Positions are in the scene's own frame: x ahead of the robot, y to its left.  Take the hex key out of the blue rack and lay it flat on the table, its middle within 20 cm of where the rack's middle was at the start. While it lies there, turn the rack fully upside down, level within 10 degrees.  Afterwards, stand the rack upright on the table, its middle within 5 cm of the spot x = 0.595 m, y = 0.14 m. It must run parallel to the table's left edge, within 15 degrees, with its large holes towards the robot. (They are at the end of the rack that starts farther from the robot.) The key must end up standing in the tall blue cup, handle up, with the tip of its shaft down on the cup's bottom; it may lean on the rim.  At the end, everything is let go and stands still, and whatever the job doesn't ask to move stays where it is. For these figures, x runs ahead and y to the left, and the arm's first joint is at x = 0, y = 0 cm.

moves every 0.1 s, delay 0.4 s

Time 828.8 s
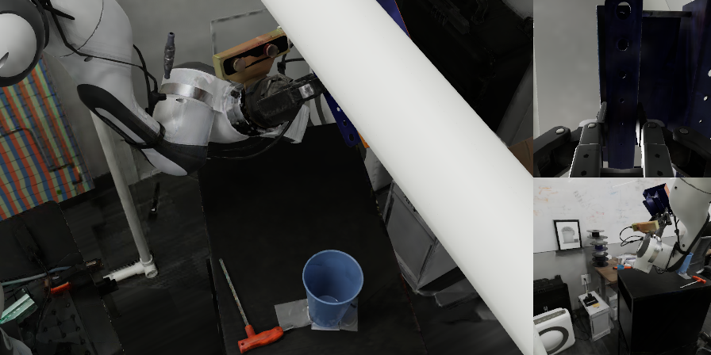C556 R521669398554427458575518564027e410636388

R493527505512502529490
R492527506512502529490
R492528507512501529490
R491528508511501528490
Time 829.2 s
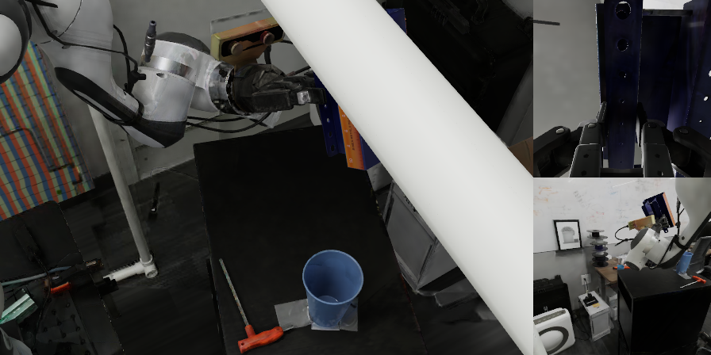C556 R521678400568450446572528564027e408630383

R490527509511500528490
R489527510510499528490
R488527511510498528490
R487527511510498528490
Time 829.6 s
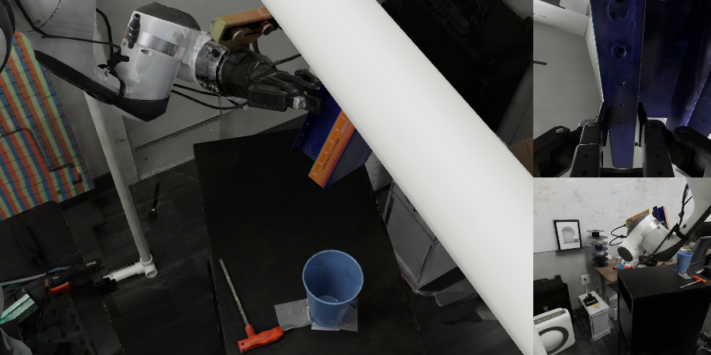C556 R520687403576478439564538567027e406625377

R486528512511497528490
R485528512511497528490
R485528513511496528490
R484527513511495528490
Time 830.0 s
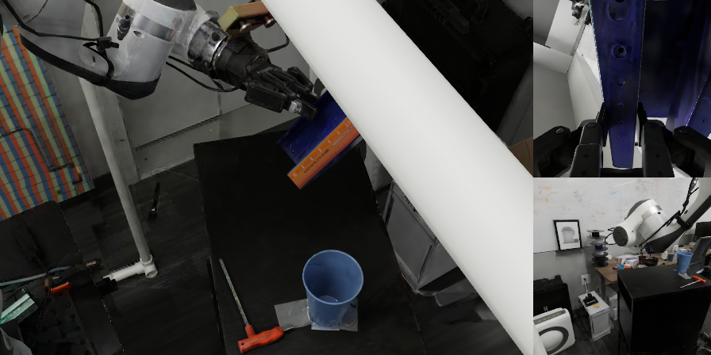C556 R519695406578507438553545572027e406621371

R484527514511494527490
R483528514511494527490
R483528514512493527490
R483528514512493527490
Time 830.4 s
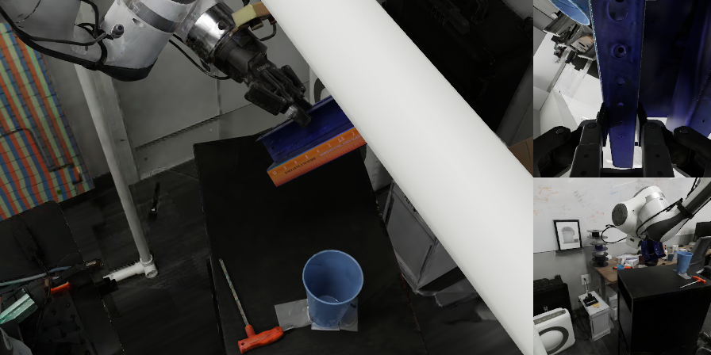C556 R516704409573536441540548578027e406618366

R483528514513492526490
R483527513513492526490
R482528513513491526490
R482528513514491525490
